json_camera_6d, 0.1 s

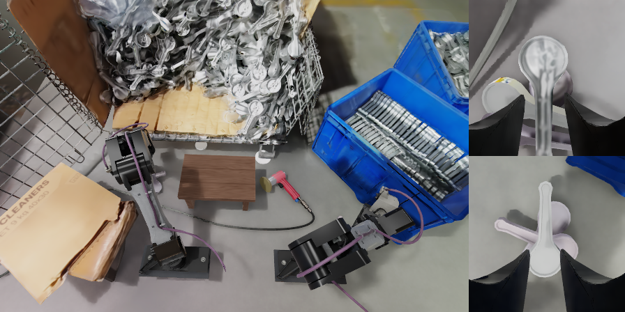R 452 246 881, 39 -2 92, 83 44 -34, 32. L -406 92 1056, -57 62 54, -45 -79 42, 43. Camera 1006, 0 -51 -86
{"right": {"position": [0.452, 0.246, 0.881], "rotation": [0.402, -0.896, -0.189, 0.829, 0.444, -0.341], "gripper": 0.032}, "left": {"position": [-0.406, 0.092, 1.056], "rotation": [-0.686, -0.002, -0.728, -0.448, -0.787, 0.425], "gripper": 0.043}}

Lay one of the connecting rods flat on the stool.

{"right": {"position": [0.452, 0.246, 0.881], "rotation": [0.401, -0.896, -0.189, 0.829, 0.443, -0.340], "gripper": 0.031}, "left": {"position": [-0.402, 0.093, 1.058], "rotation": [-0.707, -0.005, -0.707, -0.433, -0.787, 0.438], "gripper": 0.043}}
